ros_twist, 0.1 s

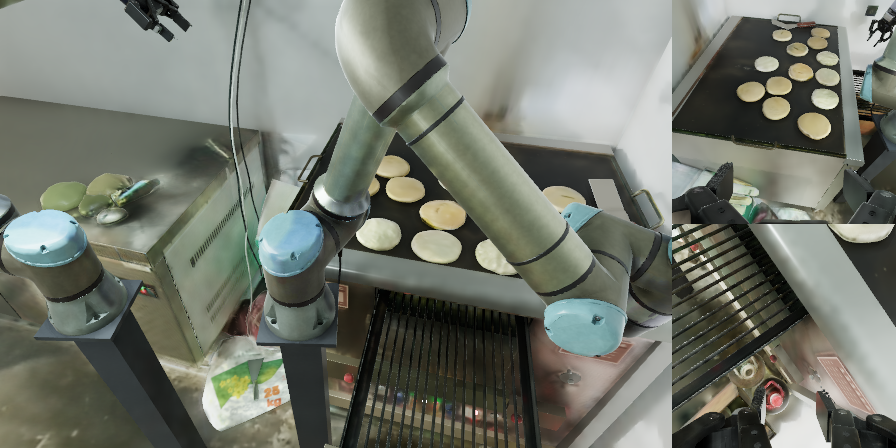R -82 -776 201, 29 -4 -96, 63 -75 22, 44. L 478 76 582, -6 -69 -72, -100 9 0, 87. Camera -530 -344 849, 76 5 -65, 4 -100 -2

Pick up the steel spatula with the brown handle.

right_twist: {linear: {x: 0.236, y: -0.192, z: 0.017}, angular: {x: 0.16, y: 0.04, z: -0.42}}
right_gripper: {position: 0.044}
left_twist: {linear: {x: 0.000, y: 0.000, z: 0.000}, angular: {x: 0.00, y: 0.00, z: 0.00}}
left_gripper: {position: 0.087}
